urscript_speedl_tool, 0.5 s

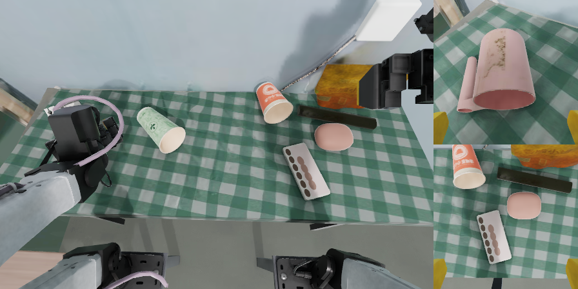R 284 250 215, 1 89 46, 100 0 -2, 94. L -341 459 269, -55 54 64, 80 13 58, 94. Camera 549, 0 89 46, 100 0 0

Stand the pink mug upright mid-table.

speedl(in_tool([0.000, 0.000, 0.000, 0.00, 0.00, 0.00]), a=5) # right
rq_move(0) # right
speedl(in_tool([-0.001, 0.001, 0.004, -0.01, 0.01, 0.01]), a=5) # left
rq_move(0) # left
